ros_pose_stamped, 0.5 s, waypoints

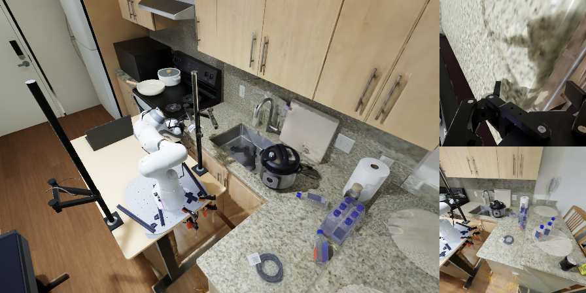R 511 617 132, 81 18 -56, -51 -26 -82, 88. Camera -324 -783 1353, 50 56 -66, 74 -67 0
pose: {position: {x: 0.5107, y: 0.6168, z: 0.1324}, orientation: {x: -0.726, y: 0.501, z: -0.318, w: 0.347}}
gripper: {position: 0.0882}

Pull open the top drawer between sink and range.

pose: {position: {x: 0.5399, y: 0.6255, z: 0.1324}, orientation: {x: -0.723, y: 0.492, z: -0.323, w: 0.362}}
